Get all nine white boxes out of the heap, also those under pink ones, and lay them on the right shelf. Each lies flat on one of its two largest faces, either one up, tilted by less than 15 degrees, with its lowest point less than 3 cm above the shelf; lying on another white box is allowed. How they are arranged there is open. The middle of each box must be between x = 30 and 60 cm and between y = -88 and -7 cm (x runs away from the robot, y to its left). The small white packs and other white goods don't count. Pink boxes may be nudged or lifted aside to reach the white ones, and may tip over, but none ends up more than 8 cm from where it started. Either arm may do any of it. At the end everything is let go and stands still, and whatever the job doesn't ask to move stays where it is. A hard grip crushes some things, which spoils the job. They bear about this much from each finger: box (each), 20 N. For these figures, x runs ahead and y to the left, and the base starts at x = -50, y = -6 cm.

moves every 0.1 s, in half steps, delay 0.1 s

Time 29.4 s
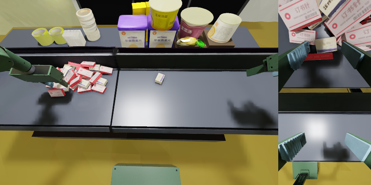C562 R612585312500593537600500498086e648585254 L396621322499598518600501498070e351579247 E514541

L500508502
L500508502
L501508502
L501508502
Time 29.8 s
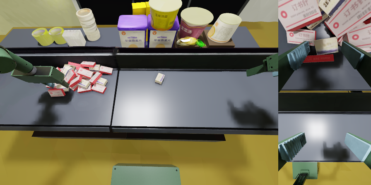C562 R612585312500593537600500498086e648585254 L396622323499598518600502498070e351580247 E514541

L500508502
L500510500
L500506500
hold
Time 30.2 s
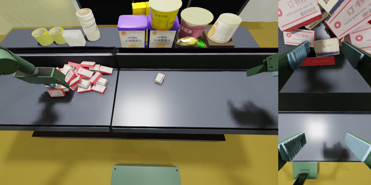C562 R612585312500593537600500498086e648585254 L396624323499598518600502498070e352581247 E514541

hold
hold
L500498500500500500495
L500498500500500500495
L500498500500500500491
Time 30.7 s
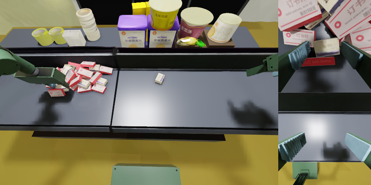C562 R612585312500593537600500498086e648585254 L396624323499598518600502498068e352581247 E514541

L500500500500500500491
L500500500500500500491
L500500500500500500491
L500498500500500500491
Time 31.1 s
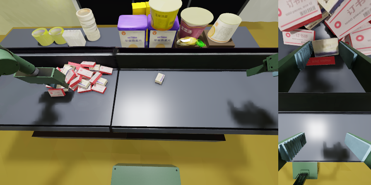C562 R612585312500593537600500498086e648585254 L396624323499598518600502498055e352581247 E514541

L500498500500500500491
L500500500500500500495
L500500500500500500495
L500498500500500500495
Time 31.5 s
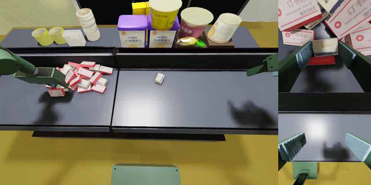C562 R612585312500593537600500498086e648585254 L396624323499598518600502498054e352581247 E514541

L500496500500500500505
L500492500
L500488500
L500476500
L500468500
